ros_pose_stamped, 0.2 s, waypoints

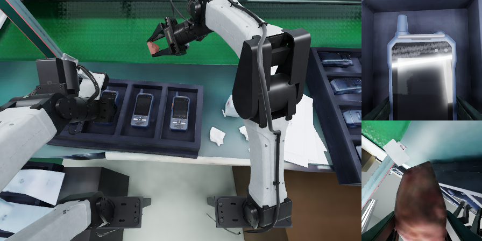R 473 78 145, -2 88 -47, -76 -32 -56, 42. L 295 228 74, 49 -5 -87, -11 -99 -1, 54. Camera 47 -3 546, 40 -1 -92, 0 -100 1
right_pose: {position: {x: 0.4733, y: 0.0778, z: 0.1450}, orientation: {x: -0.780, y: 0.358, z: 0.223, w: 0.462}}
right_gripper: {position: 0.0423}
left_pose: {position: {x: 0.2947, y: 0.2282, z: 0.0742}, orientation: {x: 0.966, y: -0.055, z: 0.253, w: 0.009}}
left_gripper: {position: 0.0543}

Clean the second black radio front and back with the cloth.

right_pose: {position: {x: 0.4705, y: 0.0805, z: 0.1756}, orientation: {x: -0.779, y: 0.339, z: 0.212, w: 0.484}}
right_gripper: {position: 0.0000}
left_gripper: {position: 0.0134}
